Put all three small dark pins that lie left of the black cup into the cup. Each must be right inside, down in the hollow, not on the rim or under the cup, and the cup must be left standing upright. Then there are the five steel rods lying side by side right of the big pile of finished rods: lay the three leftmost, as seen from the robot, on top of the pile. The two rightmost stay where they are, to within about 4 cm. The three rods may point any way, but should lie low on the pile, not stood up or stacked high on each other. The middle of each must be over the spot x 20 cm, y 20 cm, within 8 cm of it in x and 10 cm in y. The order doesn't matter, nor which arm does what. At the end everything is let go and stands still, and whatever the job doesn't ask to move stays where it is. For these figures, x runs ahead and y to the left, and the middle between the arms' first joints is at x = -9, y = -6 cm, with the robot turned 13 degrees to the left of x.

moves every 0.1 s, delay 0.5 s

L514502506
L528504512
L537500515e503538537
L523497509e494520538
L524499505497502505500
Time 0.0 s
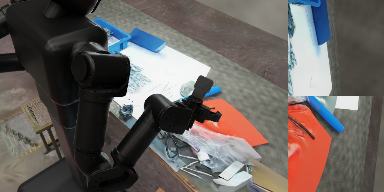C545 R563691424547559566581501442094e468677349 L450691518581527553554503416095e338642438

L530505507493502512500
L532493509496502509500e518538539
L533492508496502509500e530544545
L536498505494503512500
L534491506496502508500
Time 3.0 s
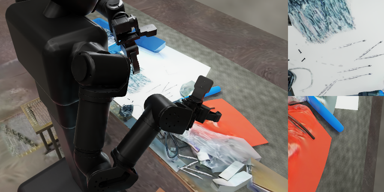C545 R563691424547559566581501442094e468677349 L490691481510599505539501408071e427626541

L498499494499500503500
L498499493499500503500e508484497
L499499496e507480497
L502499501
hold
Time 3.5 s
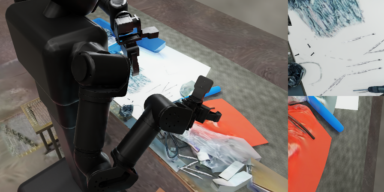C545 R563691424547559566581501442094e468677349 L489690476503600501538500407071e432619540

hold
hold
hold
L496507498499508500490
L492515495499517500490
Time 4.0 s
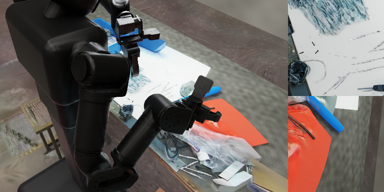C545 R563691424547559566581501442094e468677349 L488690474500600500538500407071e435614539

L490519495500520500483
L490519494500520500488e510494495
L490519494500519500483e511492494
L491518498502519500488
L491519497501520500474
L492519495500520500479
L492520495500520501485
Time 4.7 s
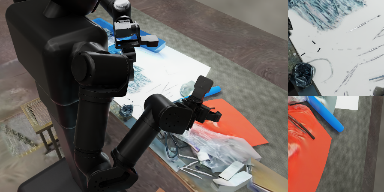C545 R563691424547559566581501442094e468677349 L485695472500600499516499401058e436615538

L493520496500520501494
L494521497500519500500
L494521497500519500500
L494520496500519501500
L495517497500517501500
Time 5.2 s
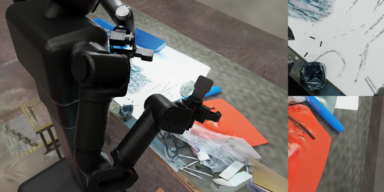C545 R563691424547559566581501442094e468677349 L481705470501600500480500402029e441615535

L497513498500512500500e503517495
L499510498500507500500e500517497
L499509497500503500500
L499508497500502500500
L499507498500503500500
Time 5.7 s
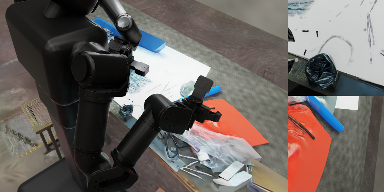C545 R563691424547559566581501442094e468677349 L478715469500600500448500415026e446620531

L499508499
L499508499500502500500
L498506499
L498503499e497508500
Le497507501
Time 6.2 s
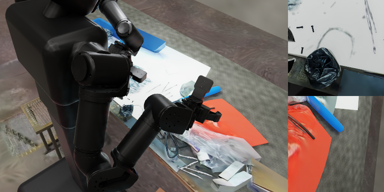C545 R563691424547559566581501442094e468677349 L477719468500600500439500421026e447626529

hold
hold
hold
hold
hold
